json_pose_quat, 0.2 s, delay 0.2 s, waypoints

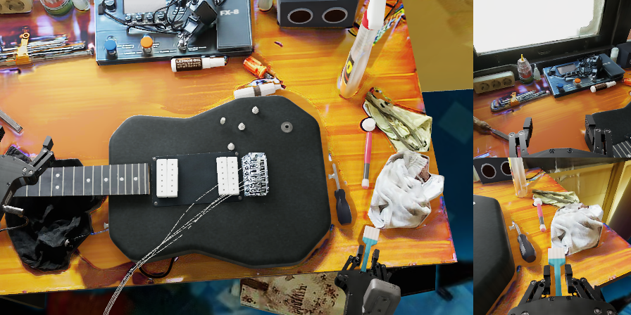R 279 -218 45, 89 -33 -31, -34 -94 0, 19. L 463 315 214, 92 -27 -27, -29 -96 -1, 70. Camera 122 15 1041, 33 -2 -94, -7 -100 0
{"right": {"position": [0.279, -0.218, 0.045], "rotation": [0.104, 0.797, -0.139, 0.578], "gripper": 0.019}, "left": {"position": [0.463, 0.315, 0.214], "rotation": [0.084, 0.788, -0.119, 0.598], "gripper": 0.070}}

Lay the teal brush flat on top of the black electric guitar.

{"right": {"position": [0.328, -0.155, 0.084], "rotation": [0.011, 0.796, -0.014, 0.605], "gripper": 0.000}}
